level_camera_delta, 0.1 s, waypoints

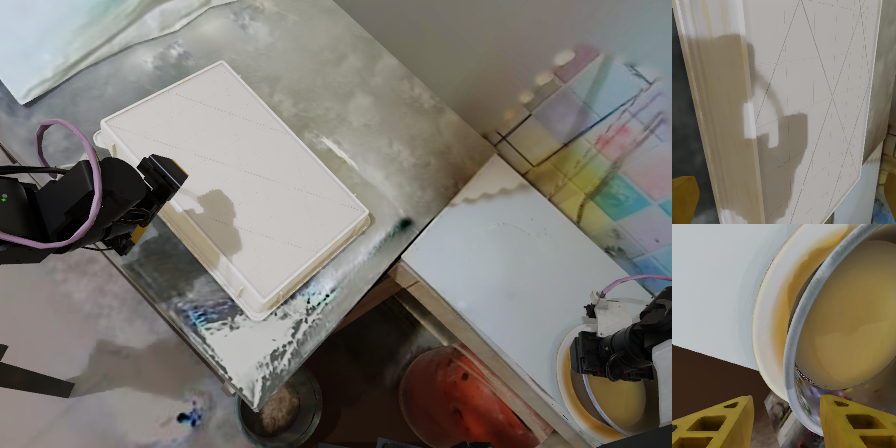R 657 663 95, 36 93 -3, 92 -36 -14, 35. L -98 645 305, 44 68 59, 49 -73 48, 94. Camera 774, 24 88 41, 96 -27 0

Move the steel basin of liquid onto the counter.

R502506495498500501499 L500500500499500500500
